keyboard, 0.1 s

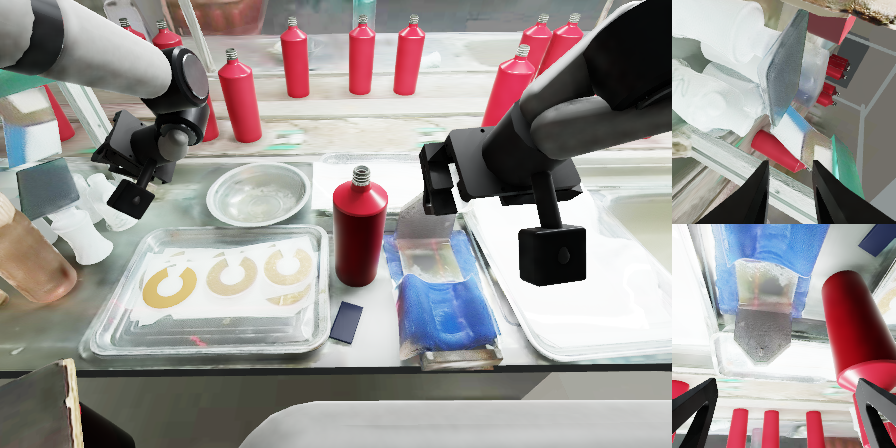R 145 241 280, -7 91 42, -99 -1 -16, 89. L -363 294 441, -93 34 15, -37 -87 -31, 26. Base. Camera 467, -1 70 71, 100 1 0

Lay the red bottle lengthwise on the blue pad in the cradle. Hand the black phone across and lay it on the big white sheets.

R> a6 f2 L> f3 k1 j1 x1
